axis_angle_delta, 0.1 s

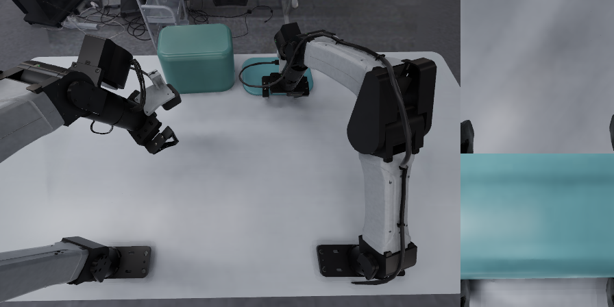R 507 -168 14, 23 0 -97, 1 -100 0, 98. L 308 176 141, 26 -32 -91, -77 -64 0, 97. Camera 53 7 574, 39 0 -92, -1 -100 0

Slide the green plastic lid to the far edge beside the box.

right position: -1.4 -0.9 3.5; rotation: -0.14 -0.96 0.22 4.4
left gripper: 9.8
